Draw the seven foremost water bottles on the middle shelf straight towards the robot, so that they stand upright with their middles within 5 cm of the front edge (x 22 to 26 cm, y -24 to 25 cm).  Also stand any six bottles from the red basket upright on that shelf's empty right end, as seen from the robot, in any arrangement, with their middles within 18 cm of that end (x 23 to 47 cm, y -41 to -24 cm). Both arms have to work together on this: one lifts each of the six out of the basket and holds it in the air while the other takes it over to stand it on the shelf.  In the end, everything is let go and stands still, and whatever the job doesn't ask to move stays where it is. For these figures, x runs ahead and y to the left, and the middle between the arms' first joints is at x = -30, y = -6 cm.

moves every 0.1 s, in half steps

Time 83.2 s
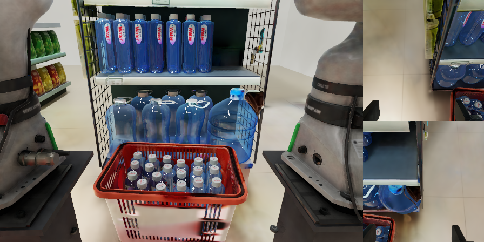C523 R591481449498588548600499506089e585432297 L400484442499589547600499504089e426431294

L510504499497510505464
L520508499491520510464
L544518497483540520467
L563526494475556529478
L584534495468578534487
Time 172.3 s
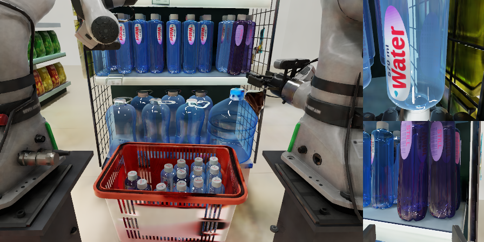C523 R573543473461489591592500539090e660463360 L419493491463487592407500463034e432405358

R494510489498492501500 L506498508500500500515
R494508492500492500500e503512487 L505496506496500498508
R494508492500494500500e504514486 L507502489495500497500
R496508493 L510506474493500498500
R500504497 L527514439492500496500
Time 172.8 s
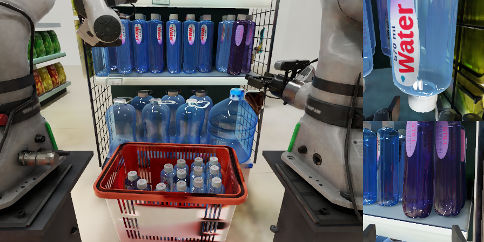C523 R571544472458490590590499543089e660463360 L421489490463484591407501462046e433406355

R504502499 L542518410490502498500
L578520404492508499500
L608516408494516502500
L623514426494518502500e529522403
Re506520485 L625518443493520504500e521518431
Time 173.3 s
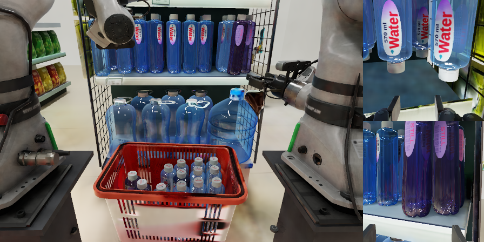C523 R572545472458490590590500543089e660464358 L439489477469485594405503469046e437408341

Re504518486 L581520479491512502500
L540522511490506503500
R500498503 L508524522488500502500
L498526523488498502500
L503530519488500502500
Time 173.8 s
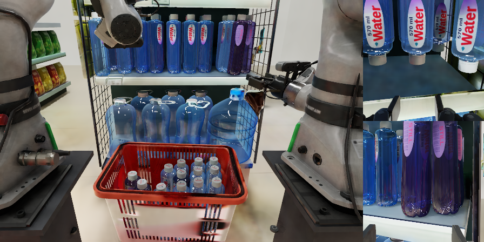C523 R572545472458489590591501542089e661467356 L445488475472483594404503472046e439409338

R497498500 L507534515487502503500
L510532512487502503500
L510532512487502503500
L507528512488502502500
L505522509492500499500
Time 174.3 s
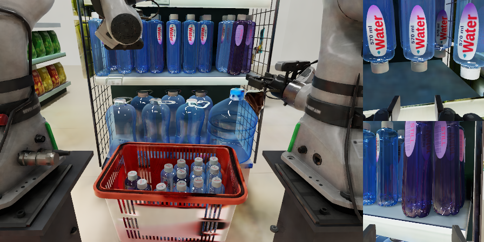C523 R572545472458489590591500542089e661467356 L446491476473486595404500473046e439408340

L502512506
L501506502
hold
L500498497
L499496496
L499496496
L497496497
L497496497
L497496497
L497496497
L497496497
L495496509
L491496523
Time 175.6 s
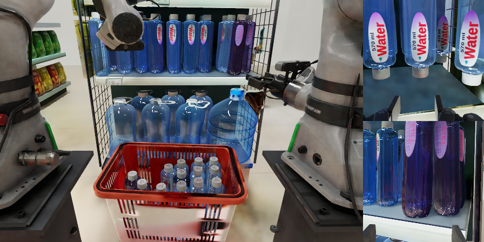C523 R572545472458489590591500542089e661467356 L446492477473488595404500472046e438408343

L482496557
L475498589
L469504609
L466512619
L468518612498498494500
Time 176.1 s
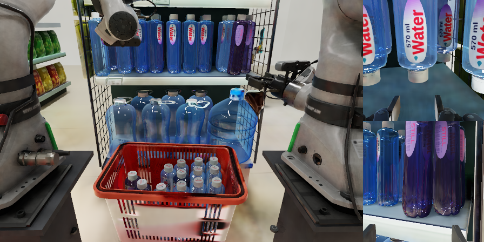C523 R572545472458489590591500543089e661467356 L442489491474486596404498474046e436407353

L474522603498498494500
L480522582
L484520565
L492524543
L496526527
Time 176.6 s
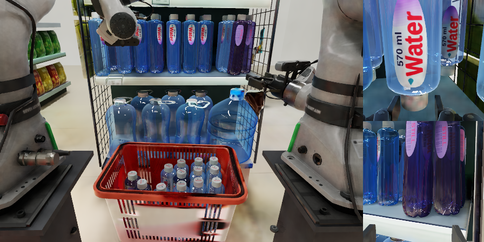C523 R572545472458489590590500543089e660466356 L438491502473488596404500473046e428406368

L498524517
L499518511
L499512511
L498508510
L498506510502500499460
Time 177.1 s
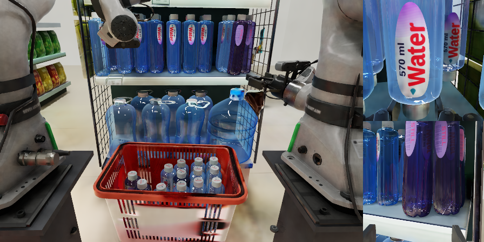C523 R572545472458490590591500542089e660466356 L439493503473489596404500473046e426406371

L498506510500500500460
L496498508500498500460
L498488507500498500469
L498484504500498500470
L498482501500500500470
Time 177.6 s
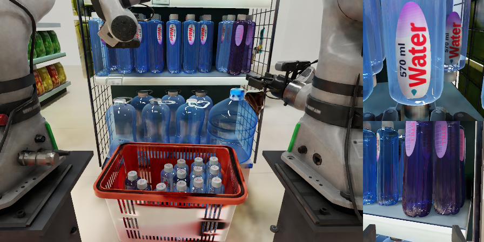C523 R572545472458490590591500542089e660466356 L438493504473488596404500473030e425406373

L498482501500500500471
L498482501
L500482500
L500482500
L499482498
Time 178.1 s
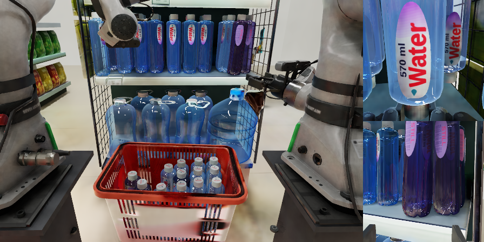C523 R572545472458490590591500542089e660466356 L438493505473489596404500473030e425406372

L500482497
L502482496
L501482494
L499484496
L499490496
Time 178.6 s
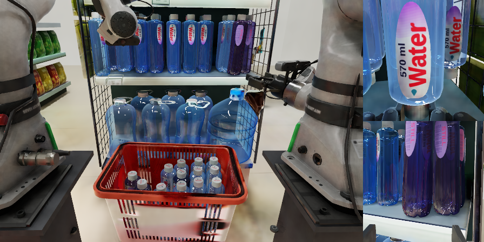C523 R572545472458490590591500542089e660466356 L438491505474489596404499473030e426406370

L499496496
hold
L499504498
L499504498
hold
hold
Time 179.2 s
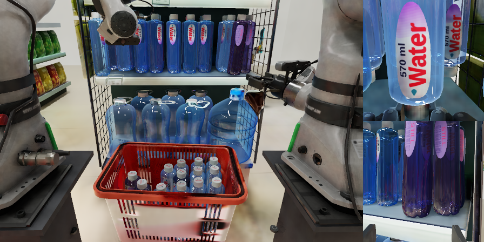C523 R572545472458489590591500542089e660466356 L438490504473489596404500473030e427406369

L499500493
L500500487
L501498470
L501494455
L504492442
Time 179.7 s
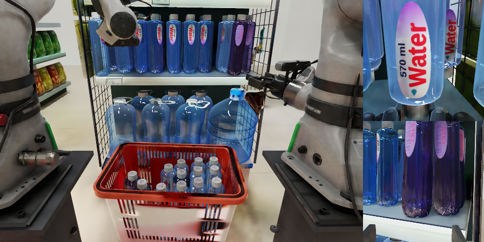C523 R572545472458489590591500542089e660466356 L438492501472489596404501472030e429406367

L506488435
L505486444
L504486455
L503488472
L500492484
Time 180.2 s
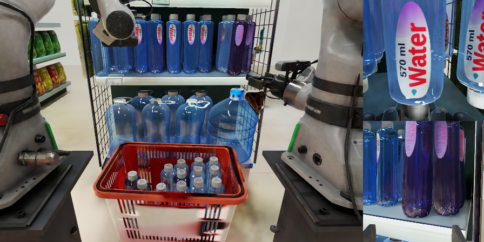C523 R572545472458489590591500542089e660466356 L438490493473488596404501473030e434406356

L501504494
L502516499
L503520500
L504522502
L504518505
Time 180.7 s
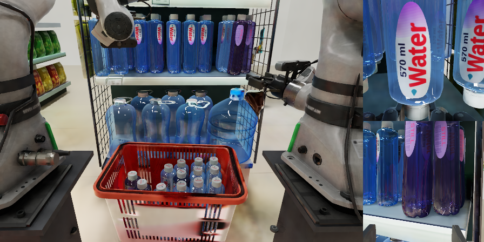C523 R572545472458489590591500542089e660466356 L438492491473488596404500473030e435406356

L502514506
L504510507500498500515
L504508507500498500515
L504500507501500502515
L504500507499500498508
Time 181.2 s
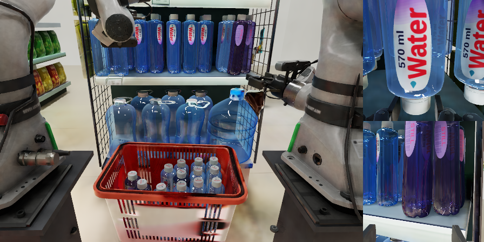C523 R572545472458489590591500542089e660466356 L438490492473486595404500473045e435406356

L506510492
L509514477494500499500
L522520442492500499500
L534524412492502499500
L570524406493508501500
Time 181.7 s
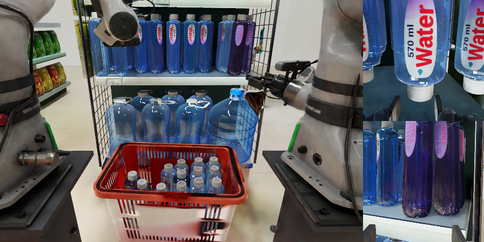C523 R572545472458489590591500542089e660466356 L440489488471486595404502471045e436406352

L598518411494516502500
L615518435494520502500
L620520457494520502500
L582524492491514502500
L545528520490506503500
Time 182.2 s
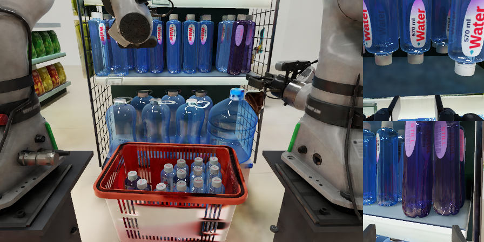C523 R572545472458489590591500542089e660466356 L461488476483484597401502483045e440409339

L516528528488500502500
L506532526488500502500
L507536520488500502500
L510536515490502503500
L512534514490502503500
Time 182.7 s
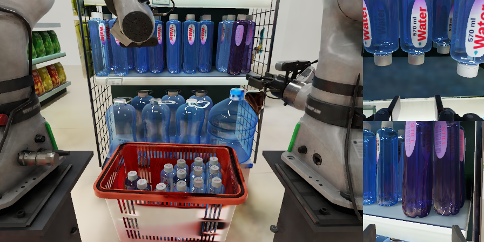C523 R572545472458489590591500542089e660466356 L461488478482484597402502482045e440408342

L513532513490502503500
L509528511491502502500
L506522508493500501500
L504516505
L503506500
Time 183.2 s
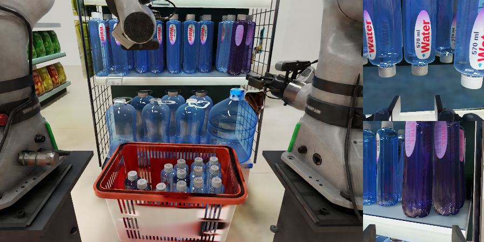C523 R572545472458489590591500542089e660466356 L462492479483488598401501483045e439407346

hold
L500496497
L497494497
L497494497
L497496497
L497496497
L497496497
L497496497
L499496496
L499496496
